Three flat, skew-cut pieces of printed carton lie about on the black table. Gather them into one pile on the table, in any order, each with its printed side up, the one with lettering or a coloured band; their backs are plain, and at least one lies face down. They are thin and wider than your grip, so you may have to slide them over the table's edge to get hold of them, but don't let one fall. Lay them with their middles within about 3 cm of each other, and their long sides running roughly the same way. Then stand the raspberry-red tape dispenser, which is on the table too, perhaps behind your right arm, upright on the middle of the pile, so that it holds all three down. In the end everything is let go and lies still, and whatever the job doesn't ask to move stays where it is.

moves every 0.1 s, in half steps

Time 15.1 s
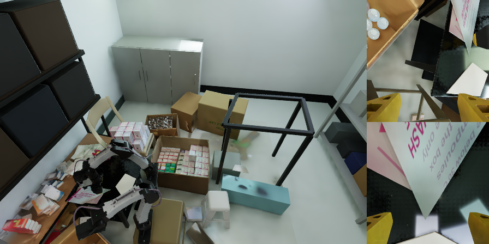C542 R356810418503600500470501595073 L384777353459580544491448585053

R572518555511462489500 L510538525537508509500
R568518553513464489500 L508536522535506510500
R566516557511464491500 L508540522537506507500
R571518563511462491500 L510542521539506507500
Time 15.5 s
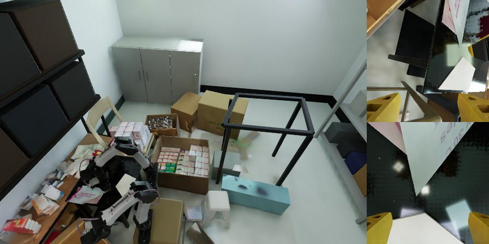C542 R366810424506600504454499589073 L388786356462572558489434574053

R564516560511466489500 L507538520533506508500
R565516562513464487500 L507540518533506510500
R571518563513460487500 L507542518535506510500
R566518559511464487500 L507540516533506508500
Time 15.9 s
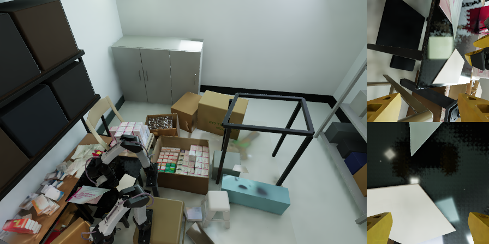C542 R376811431508599508439498579073 L392796359467561572486421560053

R568516559511464487500 L507542514531506508500
R573516563511462485500 L507546512533504508500
R568518557511466485500 L505540512529504508500
R570516559511464485500 L507544512528504506500
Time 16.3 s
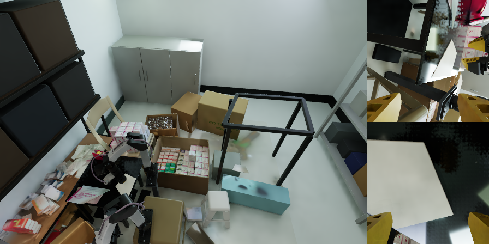C542 R386811438509599512427498568073 L395805361472548583483412545053

R576518561511460483500 L507548510528504506500
R570516557511464483500 L507544508526502504500
R572516557511464481500 L497548518515500509500
R574516557511464479500 L485548521505498514500
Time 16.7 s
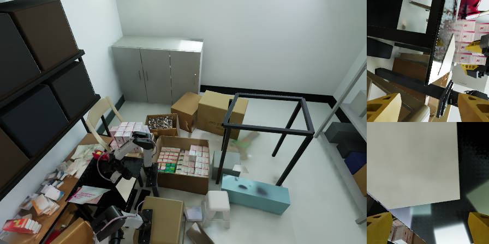C542 R395811444509598516417498555073 L397815363475539588483408536053

R574516557511466479500 L484542527505496510500
R555514542509474481500 L486520523508496503500
R538528527509482483500 L489500515508494501500
R529540520507490485500 L488494507506494502500
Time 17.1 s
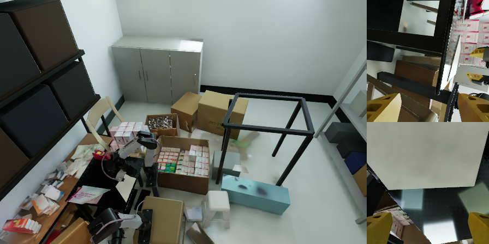C542 R400813448509598519411499545073 L396820366474538589485408536053

R527546518507494485500 L488494505504494502500
R527536516507496483500 L488494503504496504500
R529536516507498483500 L490494503504496504500
R527536516507498483500 L492494503
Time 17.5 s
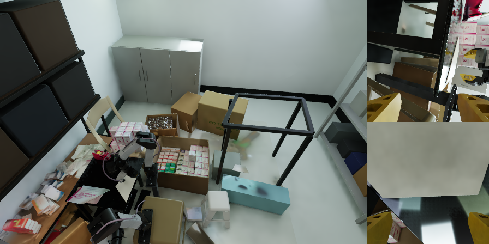C542 R400816449508598520410499544073 L395820366472537589485407534053

R529536516507498483500 L494496502
R529536516507498483500
R529536516505498484500
R531534516507498483500
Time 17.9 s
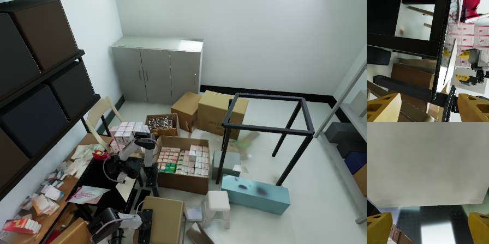C542 R400819449508598520410499544073 L395819367471536589486407533053

R531528516507498483500
R531524516507500483500
R529520514505500484500
R529520514505500484500
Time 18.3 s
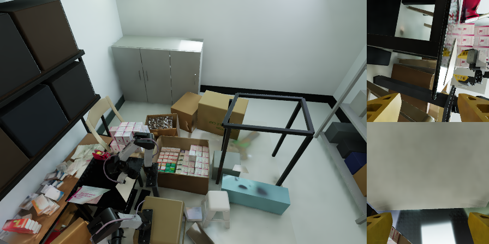C542 R400820449509598520410499544073 L395819367471536589486407533053

R529520514505500486500
R529520514505500486500
R523514512505500488500
R511506509504498494500
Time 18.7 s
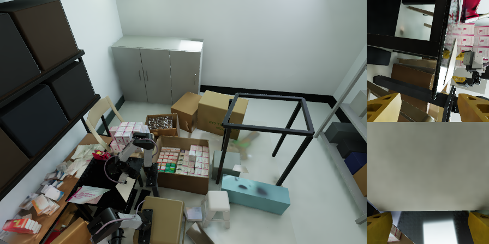C542 R402821449512597521410502544073 L395819367471536589486407533053

R509506507504500494500
R509506507504500494500
R509506507504500494500
R509506507504500494500
R509506507504500494500
R509506507504500496500
R509506507
R511506507504500494500
R511506507504500494500
R506502506504500494479
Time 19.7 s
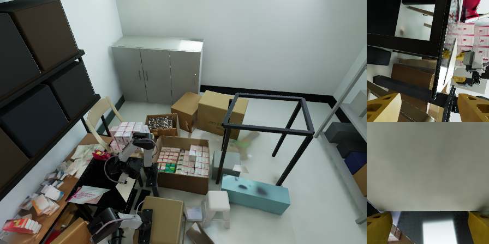C542 R403821449513597521410503543067 L395819367471536589486407533053

R504500504504500496479
R495498492502500498490
R488498479
R475500460500498500500
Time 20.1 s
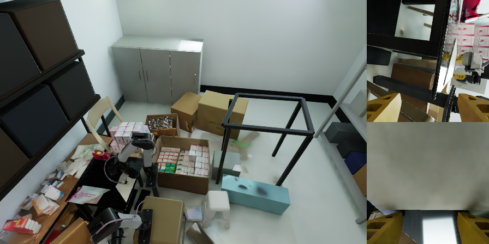C542 R402821450515596524409503542052 L395819367471536589486407533053

R464498442500496500500
R459498429496496500500
R456498423492498503500
R458498419492498503500
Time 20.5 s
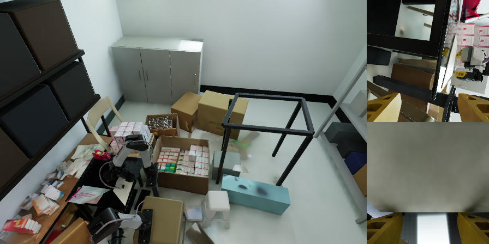C542 R397821442514595528407503537052 L395819367471536589486407533053

R460498417490498503500
R460498417490498503500
R462498416490498503500
R464498414492498503500
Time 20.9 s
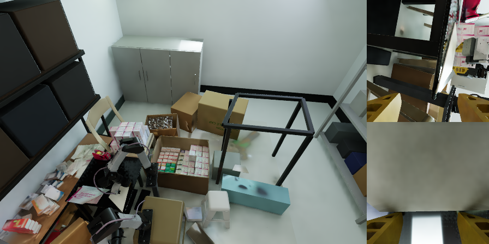C542 R391821431512595528405503532052 L395819367471536589486407533053

R466498414492498501500
R473498428492500501500 L493502521
R480500441492502501500 L485504543
R489496459492504503500 L480498558
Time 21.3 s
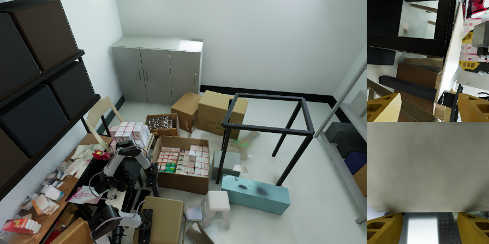C542 R387821423510596527404502529052 L395822371474540588491408539053

R492492467492504503500 L476488552510492493500
R494492470492504503500 L479482538513488489500
R488482471488504507500 L484482527515488487500
R486474469487504509500 L485482521513488489500
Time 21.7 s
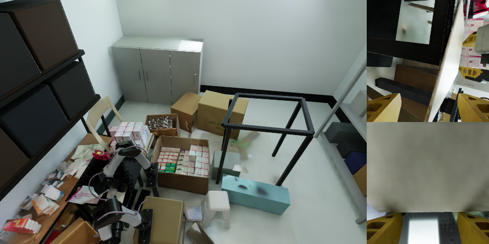C542 R387821422510596526405502530052 L392823377474540588488408538053

R486472471487504511500 L487484515512492493500
R482466469487502513500 L491484509510492495500
R482464469485502513500 L492486503508494499500
R480464469485502513500 L492486503506496502500
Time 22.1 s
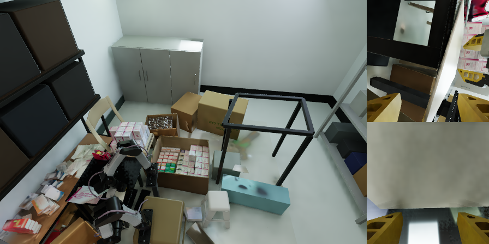C542 R386820422508597524405500531052 L392822379474539588484408536053

R482462471485502515500 L492486501506496504500
R482462471485502515500 L492486501506498504500
R482462471485502513500 L494488500504498504500
R486470475489502511500 L494492498
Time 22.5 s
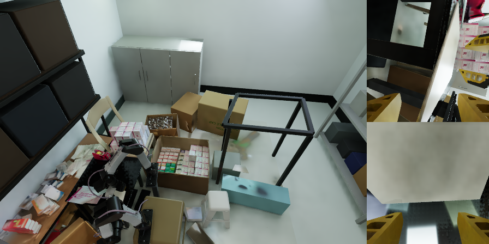C542 R385817421504598521405498531052 L391821379472537589484407534053

R486476475489502509500 L496494498
R488476477491502509500
R488476477490502507500
R488476477490502507500
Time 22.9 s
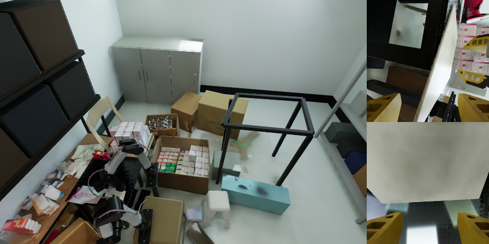C542 R385817421504598521405497531052 L391821379472537589485407534053

R486478475491502509500
R491482481492502507500
R497488488494500502500
R500496494
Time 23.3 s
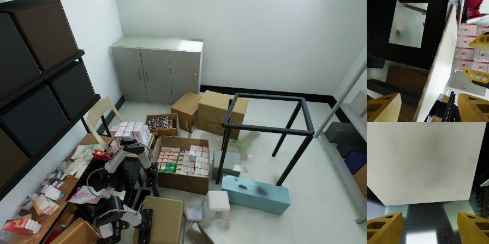C542 R383814418501598517405495532052 L391821379472537589485407533053

hold
hold
hold
hold
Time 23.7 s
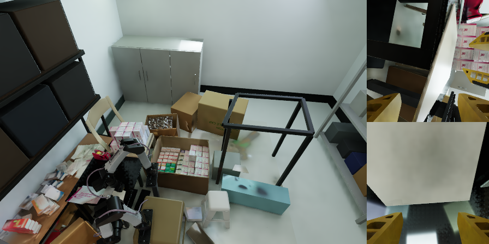C542 R383814418501599517405496532052 L391821379472537589485407533053

R490496525501514508508 L498500500500500502460
R479494548499526518508 L498498500500500500460
R475494570500536524500 L498494500500500500468
R478502588502544522500 L498490498498500500486
